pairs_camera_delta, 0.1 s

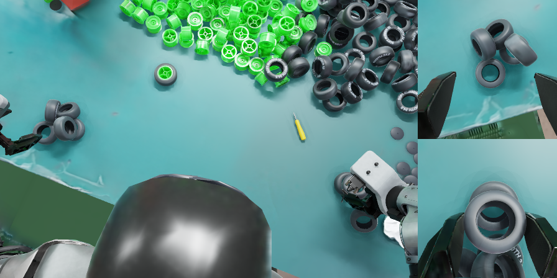R 288 96 682, -26 -6 96, 76 -63 17, 48. L -343 -25 637, 34 -24 91, 79 60 -13, 73. Camera 722, 0 -21 -98

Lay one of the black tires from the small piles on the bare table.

R: position x=+0 y=-1 z=+0 rotation rx=+0.0 ry=+0.4 rz=-0.6 grip=-10 | L: position x=+0 y=+0 z=+0 rotation rx=+0.0 ry=+0.0 rz=-0.1 grip=-1
